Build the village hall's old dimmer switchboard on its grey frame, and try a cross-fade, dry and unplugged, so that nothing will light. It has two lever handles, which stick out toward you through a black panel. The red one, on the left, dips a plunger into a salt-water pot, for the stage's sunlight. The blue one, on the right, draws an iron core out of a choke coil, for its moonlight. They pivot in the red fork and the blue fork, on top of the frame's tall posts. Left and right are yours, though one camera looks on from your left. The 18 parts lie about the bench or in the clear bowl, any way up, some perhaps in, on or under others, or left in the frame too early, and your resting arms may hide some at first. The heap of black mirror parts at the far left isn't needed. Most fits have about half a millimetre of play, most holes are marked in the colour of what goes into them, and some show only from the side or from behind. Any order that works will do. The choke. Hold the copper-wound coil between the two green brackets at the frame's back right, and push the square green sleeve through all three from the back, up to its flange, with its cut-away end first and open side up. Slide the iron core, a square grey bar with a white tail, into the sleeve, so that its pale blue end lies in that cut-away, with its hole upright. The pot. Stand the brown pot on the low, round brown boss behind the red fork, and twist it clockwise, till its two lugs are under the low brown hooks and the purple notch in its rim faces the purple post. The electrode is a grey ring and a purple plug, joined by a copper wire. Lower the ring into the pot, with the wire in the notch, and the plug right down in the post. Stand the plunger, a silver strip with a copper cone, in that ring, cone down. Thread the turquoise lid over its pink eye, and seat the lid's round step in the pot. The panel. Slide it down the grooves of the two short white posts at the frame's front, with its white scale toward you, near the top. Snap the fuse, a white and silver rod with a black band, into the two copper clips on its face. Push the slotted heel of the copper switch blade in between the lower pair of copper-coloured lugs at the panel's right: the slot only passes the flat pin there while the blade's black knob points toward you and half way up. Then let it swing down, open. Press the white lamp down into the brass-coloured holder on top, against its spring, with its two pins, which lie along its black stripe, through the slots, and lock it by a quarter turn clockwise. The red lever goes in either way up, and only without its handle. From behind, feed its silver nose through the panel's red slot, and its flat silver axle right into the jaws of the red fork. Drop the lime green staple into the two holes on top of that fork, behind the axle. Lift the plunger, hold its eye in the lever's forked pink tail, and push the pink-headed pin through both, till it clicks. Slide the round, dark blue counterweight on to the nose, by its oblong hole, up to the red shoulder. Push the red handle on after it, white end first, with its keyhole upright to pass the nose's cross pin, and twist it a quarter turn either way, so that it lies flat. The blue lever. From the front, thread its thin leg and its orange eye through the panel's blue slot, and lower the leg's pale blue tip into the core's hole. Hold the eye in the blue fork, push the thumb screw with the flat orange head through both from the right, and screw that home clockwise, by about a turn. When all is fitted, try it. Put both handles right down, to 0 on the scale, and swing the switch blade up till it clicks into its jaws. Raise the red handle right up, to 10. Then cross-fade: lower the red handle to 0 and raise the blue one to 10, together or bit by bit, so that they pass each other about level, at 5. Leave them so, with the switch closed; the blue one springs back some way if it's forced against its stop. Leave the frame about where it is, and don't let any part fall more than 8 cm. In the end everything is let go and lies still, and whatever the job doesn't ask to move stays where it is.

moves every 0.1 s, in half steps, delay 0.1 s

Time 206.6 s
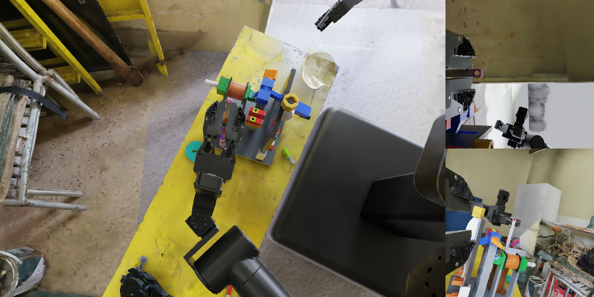C579 R559664354430501429480596521025e654595395 L505665307522501598597502478012e550648186

L502498506
hold
hold
hold
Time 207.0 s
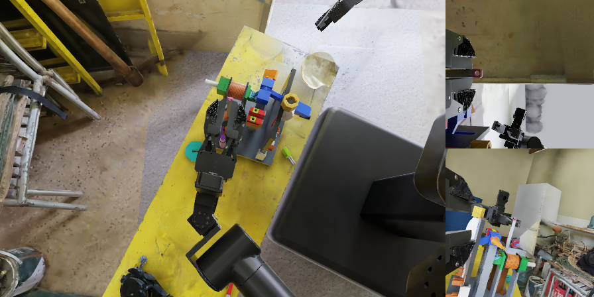C579 R559664354430501429480596521025e654595395 L505664308522499598598501478012e551649187

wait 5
L499500498498502501490
L499516498
L499530498
L502548499
L503554501
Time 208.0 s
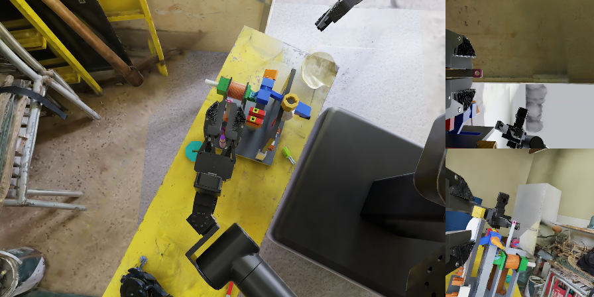C579 R559664354430501429480596521025e654595395 L505668308522500597597500478012e551650189

L500562500
L500558500
L499550503
L501538502
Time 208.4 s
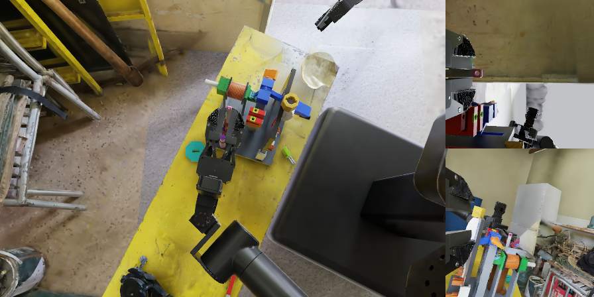C579 R559664354430501429480596521025e654595395 L505680308522500597597500478012e552653194

L501530502
L500526500
L500520500
L500512500
